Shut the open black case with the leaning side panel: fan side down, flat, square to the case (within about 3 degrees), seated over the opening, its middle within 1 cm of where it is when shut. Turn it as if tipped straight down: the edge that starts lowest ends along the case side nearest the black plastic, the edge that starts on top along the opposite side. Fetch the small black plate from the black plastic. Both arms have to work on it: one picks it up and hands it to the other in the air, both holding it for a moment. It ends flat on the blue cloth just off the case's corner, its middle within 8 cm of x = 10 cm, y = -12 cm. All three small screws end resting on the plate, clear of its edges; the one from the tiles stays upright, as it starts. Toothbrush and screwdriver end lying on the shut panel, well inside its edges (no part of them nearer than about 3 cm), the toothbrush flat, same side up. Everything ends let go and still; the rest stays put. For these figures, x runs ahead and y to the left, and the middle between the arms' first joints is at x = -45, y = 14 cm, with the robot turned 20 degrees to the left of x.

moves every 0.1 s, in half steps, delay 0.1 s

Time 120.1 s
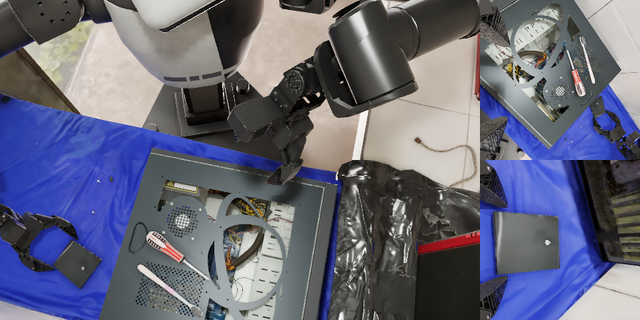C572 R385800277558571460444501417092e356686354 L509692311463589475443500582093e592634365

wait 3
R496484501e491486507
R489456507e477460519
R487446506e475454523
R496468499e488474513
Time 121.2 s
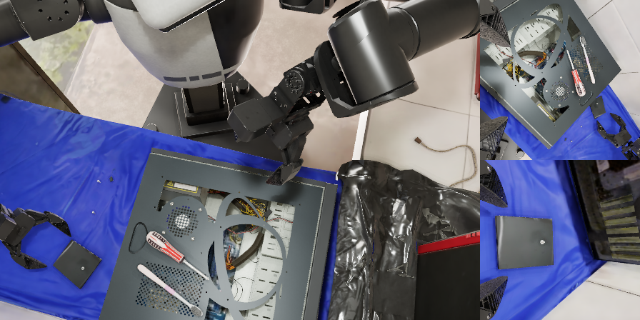C572 R383792279558571460443500418092e353680357 L509692311463589475443500582093e592634365

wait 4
R503500504e498496502
R510504519506500503500e495488507
R517508539511500506500e490478517
R527504552513498508500e485470522
R536502565515494510500e484464526
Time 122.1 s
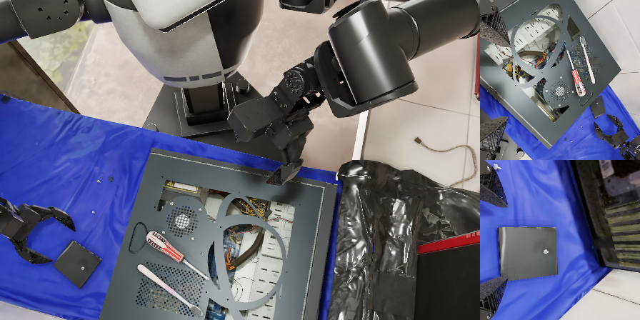C572 R386794284556575464443503418092e351677359 L509692311463589475443500582093e592634365

R539494574513492512500e484460530
R539484570508492513500e485458534
R533480569508490517500e487458535
R528476560504488517500e490460531
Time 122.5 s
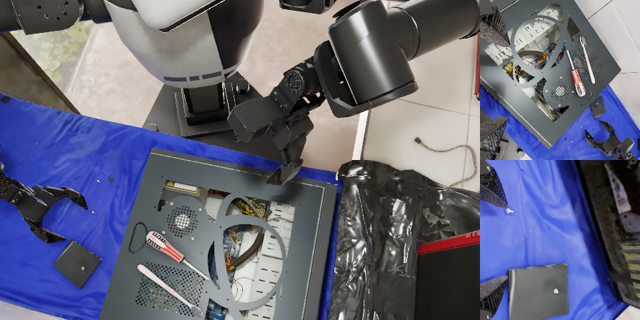C572 R392794300548584475447505415092e348669365 L509692311463589475443500582093e592634365

R524472546500490514500e492466527
R515478538500492512500e495474522
R509486523501494508500e498484514
R503494506e499494506
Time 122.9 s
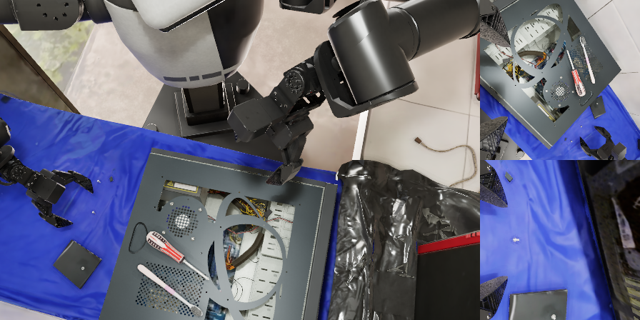C572 R397790310540589480453501412092e347663370 L509692311463589475443500582093e592634365

R501496496
hold
hold
hold
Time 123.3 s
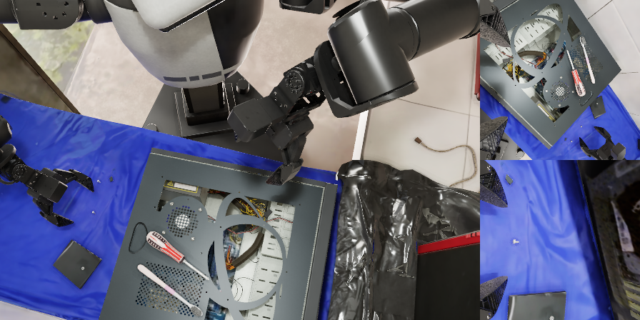C572 R397789309540589479453501412092e347663370 L509692311463589475443500582093e592634365

R502516498e501510492
R511546495e506532473
R515554494e508538467
R508532503e504522482
R499510504
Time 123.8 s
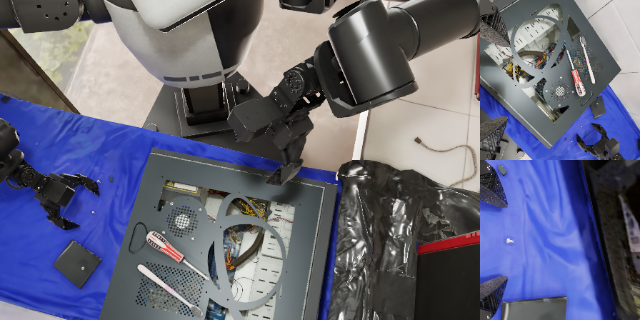C572 R399796308540589479454500411092e348668366 L509692311463589475443500582093e592634365

hold
hold
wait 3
R500502500500500500460
R500502500500500500460
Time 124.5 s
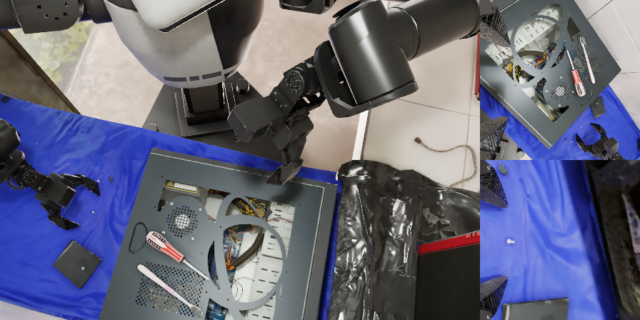C572 R399797308540589479453500411089e348668366 L509692311463589475443500582093e592634365

R500500502500500500460
R500500500500500500460
R500500500500500500460
R500500500500500500460
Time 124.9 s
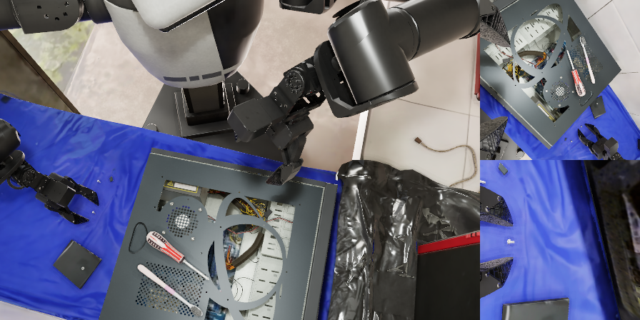C572 R399797308540589479453500412037e348668366 L509692311463589475443500582093e592634365

R500500500500500500470
R500500500500500500485
R500500500500500500494
R500500500500500500494
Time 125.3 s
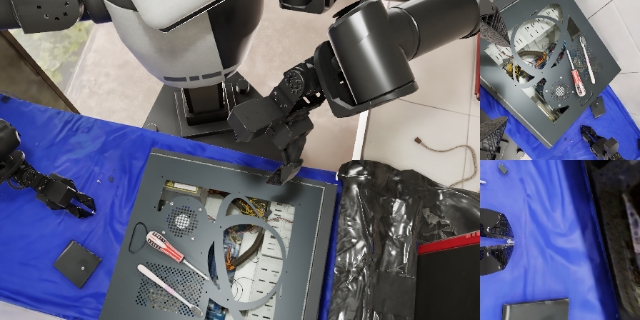C572 R399797308540589479453500412006e348669365 L509692311463589475443500582093e592634365

R500500500500500500494
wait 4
R487492458500504502494e503504490
R467464370499512504494e510514467
R458424299496518501494e517518450
R478410317493518495494e516512456
R492448408494510497494e507504479
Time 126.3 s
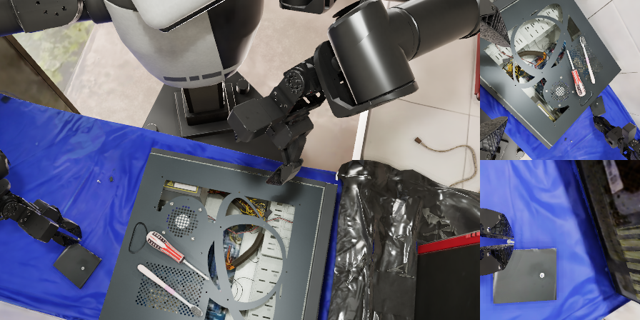C572 R392786280538589476444501417006e350671359 L509692311463589475443500582093e592634365

R499486478
hold
hold
hold
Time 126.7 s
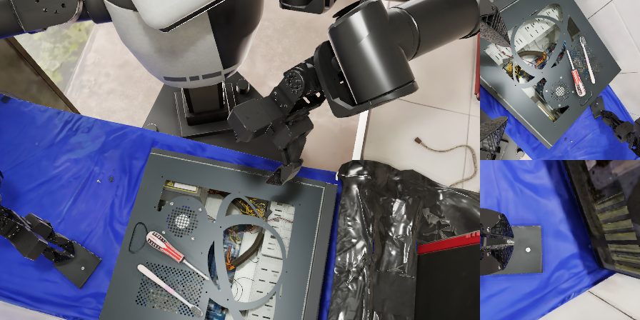C572 R392785277537589475443500418006e352673356 L509692311463589475443500582093e592634365

hold
R499522490e506514489
R495560475e521540466
R493570477e525544463
R493540493e513522481
R494512499
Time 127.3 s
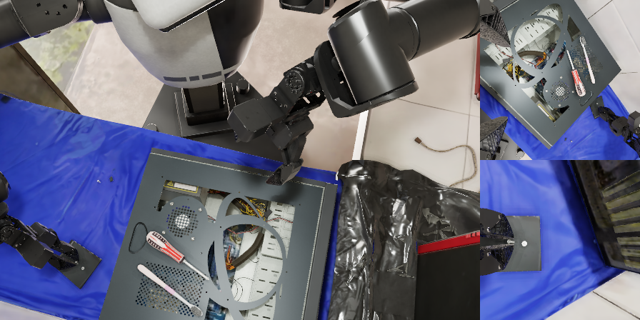C572 R392794273538589475444500417006e354677352 L509692311463589475443500582093e592634365

R496500497
hold
hold
R498500498498500500518
R498500498498500500518
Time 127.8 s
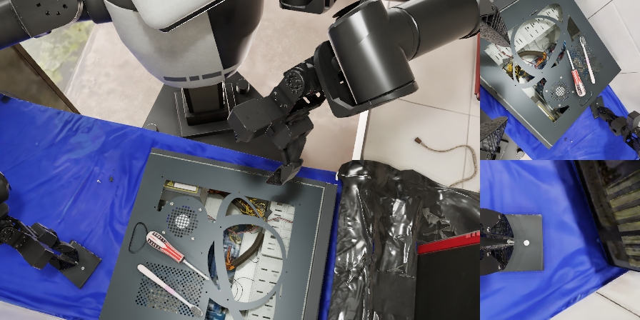C572 R392795273538589474444500417008e354678352 L509692311463589475443500582093e592634365

R496500499500500500515
R498500502500500500506
hold
hold
